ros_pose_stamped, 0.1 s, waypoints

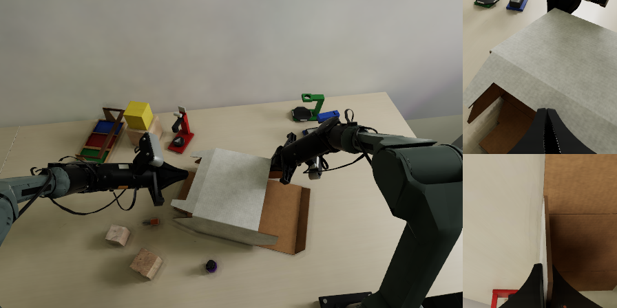R 399 -182 71, 18 54 -82, -94 33 1, 3. L 356 59 137, 22 -85 -47, -96 -27 4, 0. Camera 4 -34 723, 57 -5 -82, -9 -100 0
right_pose: {position: {x: 0.3989, y: -0.1820, z: 0.0715}, orientation: {x: -0.551, y: 0.779, z: 0.179, w: 0.240}}
right_gripper: {position: 0.0025}
left_pose: {position: {x: 0.3559, y: 0.0587, z: 0.1372}, orientation: {x: 0.689, y: -0.511, z: 0.397, w: 0.325}}
left_gripper: {position: 0.0000}

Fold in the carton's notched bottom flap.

right_pose: {position: {x: 0.4068, y: -0.1838, z: 0.0735}, orientation: {x: -0.585, y: 0.756, z: 0.176, w: 0.236}}
right_gripper: {position: 0.0000}
left_pose: {position: {x: 0.3618, y: 0.0641, z: 0.1402}, orientation: {x: 0.662, y: -0.526, z: 0.417, w: 0.334}}
